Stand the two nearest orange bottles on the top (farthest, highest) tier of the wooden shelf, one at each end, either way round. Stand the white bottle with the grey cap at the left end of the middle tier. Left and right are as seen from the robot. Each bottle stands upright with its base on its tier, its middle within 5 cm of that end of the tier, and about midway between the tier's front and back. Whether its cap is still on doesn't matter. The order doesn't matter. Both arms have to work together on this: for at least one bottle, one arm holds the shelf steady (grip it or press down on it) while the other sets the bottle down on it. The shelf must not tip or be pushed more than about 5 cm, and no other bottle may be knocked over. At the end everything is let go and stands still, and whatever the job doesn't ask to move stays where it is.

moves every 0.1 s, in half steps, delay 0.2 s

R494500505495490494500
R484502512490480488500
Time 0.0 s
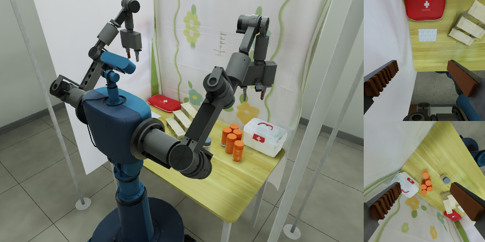C533 R573628486503600501400503495068 L429630610499600501574501433068

R471524525493466501500
R462548535497456515500
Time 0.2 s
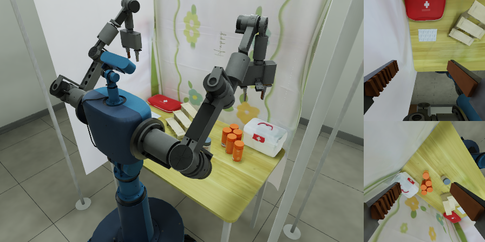C533 R572628486506600498401505490068 L429630610499600501574501433068

R454570545505450530500
R448584550508444540500
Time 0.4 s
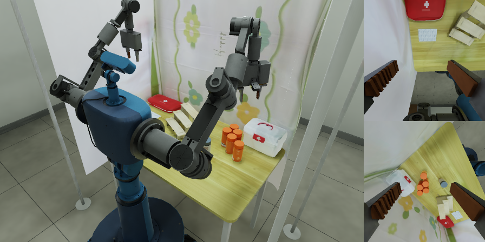C533 R569631489504600497403503476068 L429630610499600501574501433068

R441598551511442546500
R435606551516442549500
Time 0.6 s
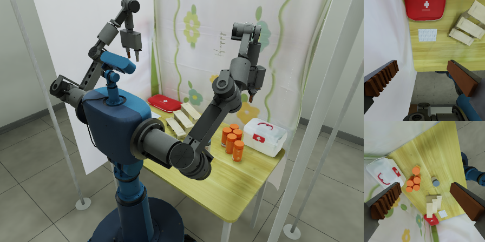C533 R564639494492600499410492456068 L429630610499600501574501433068

R431612549523444551500
R429614546526448552500
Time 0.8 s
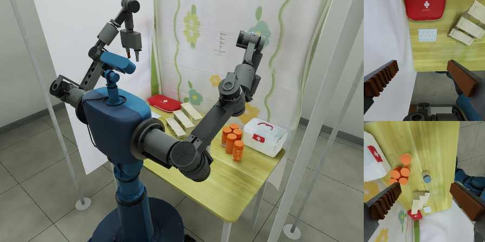C533 R558649500475597500425481437068 L429630610499600501574501433068

R429612540529452549500
R426614537533456548500
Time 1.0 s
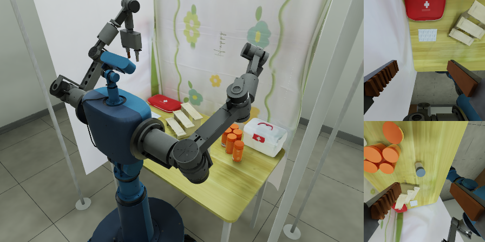C533 R551662505457590502445476420068 L429630610499600501574501433068

R430606529535466544500
R433598521534472539500
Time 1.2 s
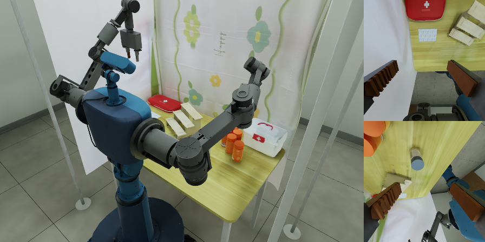C533 R544674509441581503465478409068 L429630610499600501574501433068

R445580513532480534500
R453564509526488527500
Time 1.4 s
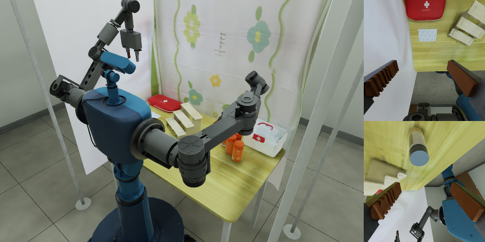C533 R537685512429570505480487403068 L429630610499600501574501433068

R473534502515494514500
R490508501
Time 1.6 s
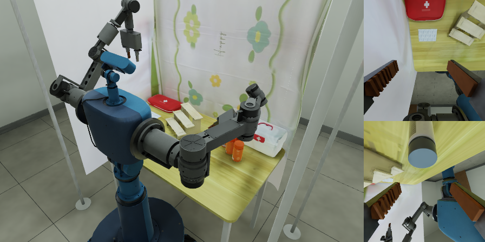C533 R532693514421561508487497401068 L429630610499600501574501433068

R496498501
R494498500
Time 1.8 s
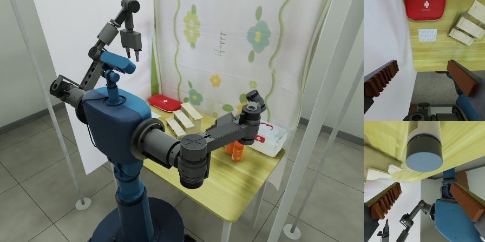C533 R530696514419558509489500401068 L429630610499600501574501433068

R496498501
R496498501
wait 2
R496520501
R494540502
R496554501
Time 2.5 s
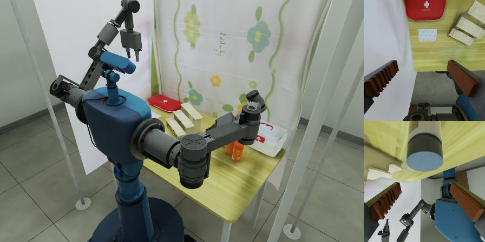C533 R530696514419558510489501401068 L429630610499600501574501433068

R496560501
R497554500
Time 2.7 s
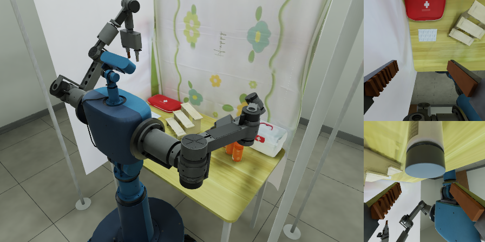C533 R529701514419558509489501401068 L429630610499600501574501433068

R497548500
R500534500
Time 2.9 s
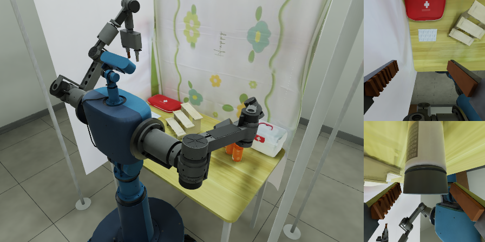C533 R529707514419558509489501401068 L429630610499600501574501433068

R500522500
R498510501
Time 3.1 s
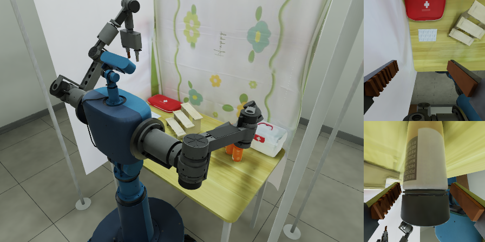C533 R529712514419558509489501401068 L429630610499600501574501433068

R497504500
hold
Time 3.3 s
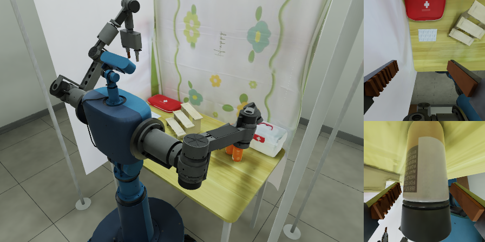C533 R529713514419558510489501401068 L429630610499600501574501433068

hold
hold
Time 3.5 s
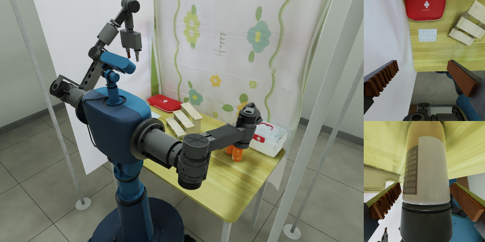C533 R529714514419558509489501401068 L429630610499600501574501433068

hold
R500500500500500500473
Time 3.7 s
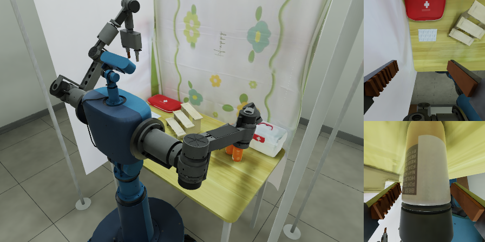C533 R528714514419558509489501401068 L429630610499600501574501433068

R500500500500500500473
R500500500500500500492
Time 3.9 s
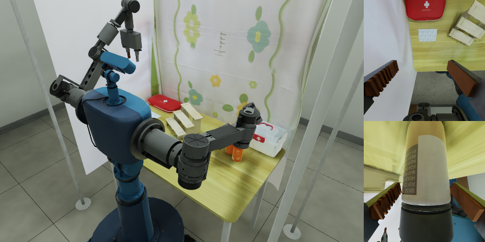C533 R528714514419558509489501401059 L429630610499600501574501433068

R500500500500500500493
R500500500500500500493
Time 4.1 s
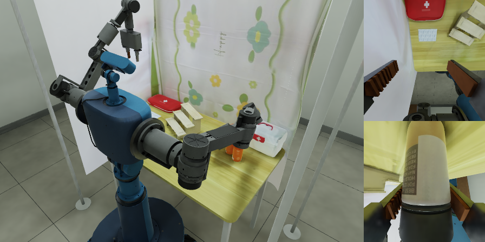C533 R528714514419558509489501401049 L429630610499600501574501433068

R500500500500500500493
R500484500
R500468500
R479450518
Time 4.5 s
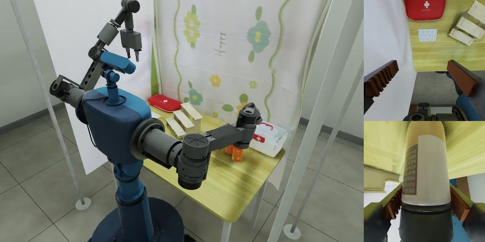C533 R528713514419558509489500401049 L429630610499600501574501433068

R458438537498502501490
R442430555500508500490
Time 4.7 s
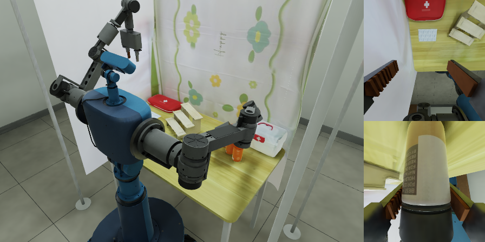C533 R528710515419558509489500401049 L429630610499600501574501433068

R435428569502514499490
R433432579502522499490
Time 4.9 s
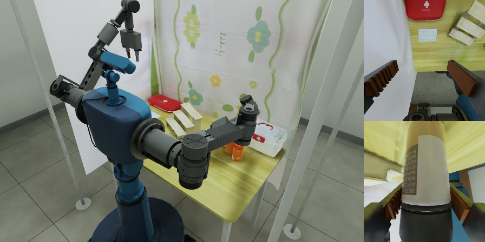C533 R523703520419558511486499401049 L429630610499600501574501433068

R430436587502528499490
R430446597503534500490
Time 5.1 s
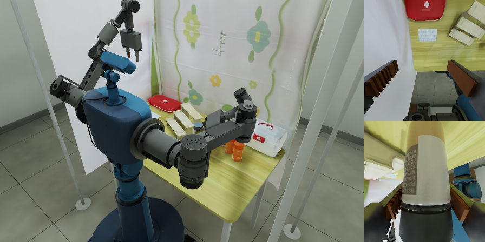C533 R516695528420558516479499402049 L429630610499600501574501433068

R431456604503538500490
R434472610502540499490
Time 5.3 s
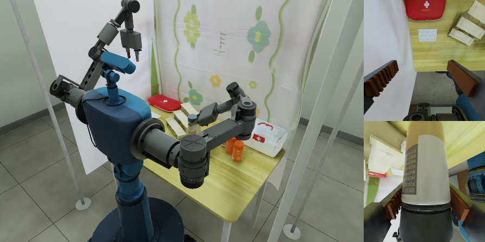C533 R508689538423558526468499405049 L429630610499600501574501433068

R435486614502542499490
R445498614500544500490
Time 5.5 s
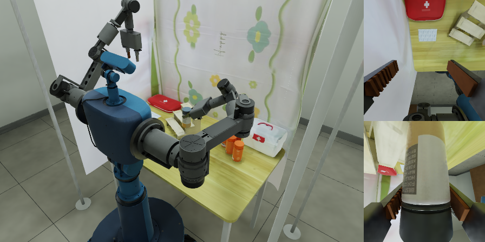C533 R501685550428558538453499412049 L429630610499600501574501433068

R453504611500544500490
R465512604502540499490
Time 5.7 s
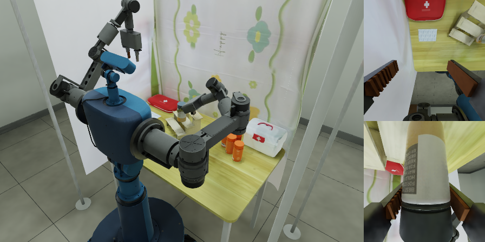C533 R495684562435558550439499421049 L429630610499600501574501433068

R477516596502538499490
R497514582502534499490
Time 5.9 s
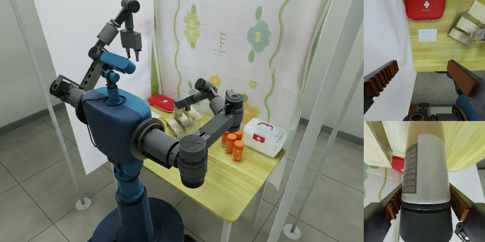C533 R491684574444558560426499432049 L429630610499600501574501433068

R508512567503528497490
R506508537503516497504
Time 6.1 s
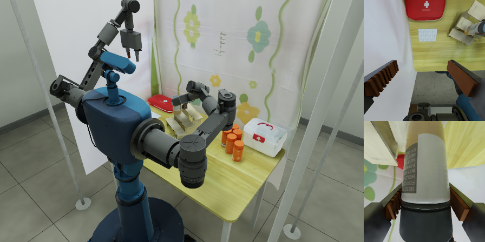C533 R490686584454558567417499444049 L429630610499600501574501433068

R497502508502502499490
R500500500500500500493
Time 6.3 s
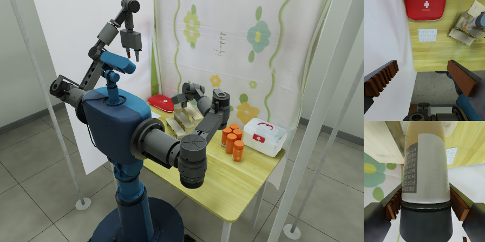C533 R491687590460557572412500452049 L429630610499600501574501433068

R500500500500500500493
R500500500500500500493
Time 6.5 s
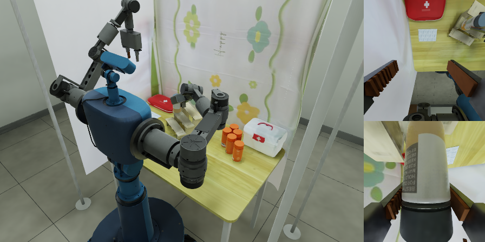C533 R491687591461557572412501452049 L429630610499600501574501433068

hold
R506512500
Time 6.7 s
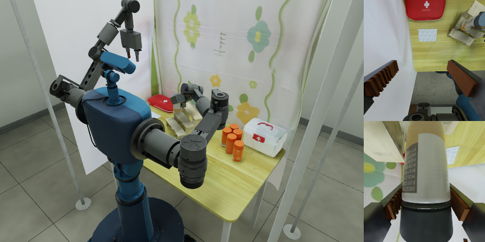C533 R491687591461557572412501452049 L429630610499600501574501433068

R513524502
R511524504
R507522502
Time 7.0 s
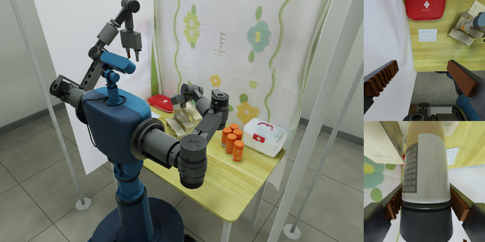C533 R491689591461557572412501452049 L429630610499600501574501433068

R503516500
R500510500
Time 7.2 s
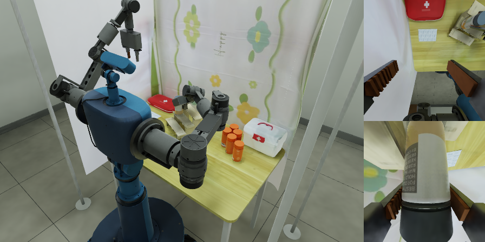C533 R493691591461557572412501452049 L429630610499600501574501433068

R500504500
hold
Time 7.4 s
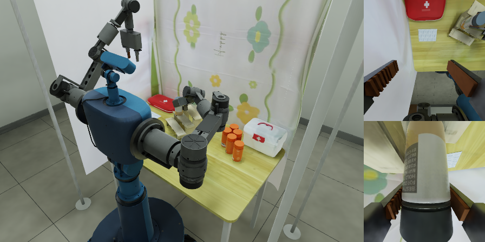C533 R493693591461557572412500452049 L429630610499600501574501433068

hold
hold
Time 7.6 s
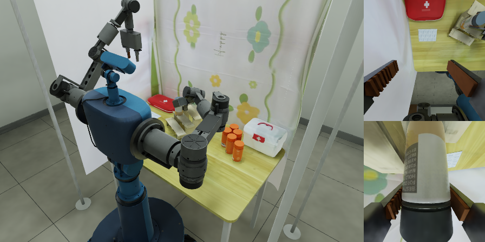C533 R493693591461557572412500452049 L429630610499600501574501433068

R500502500500500500519
R500500500500500500519
R500500500500500500506
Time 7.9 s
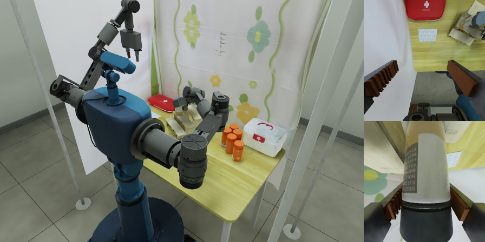C533 R493693591461557572412500452055 L429630610499600501574501433068

hold
hold
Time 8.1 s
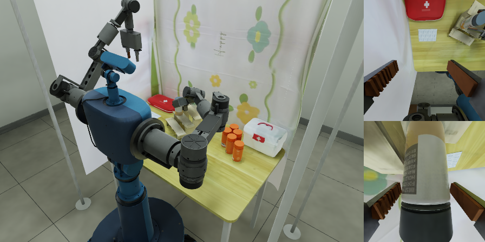C533 R493693591461557572412500452067 L429630610499600501574501433068

hold
R503486495
R506470489
R514446480
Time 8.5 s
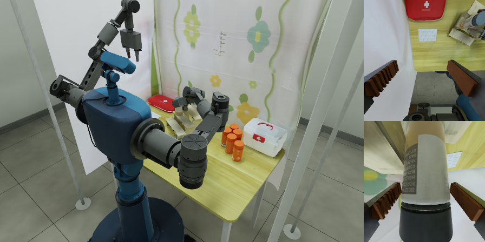C533 R493693591461557572412500452067 L429630610499600501574501433068

R518430472
R539438453490504498500
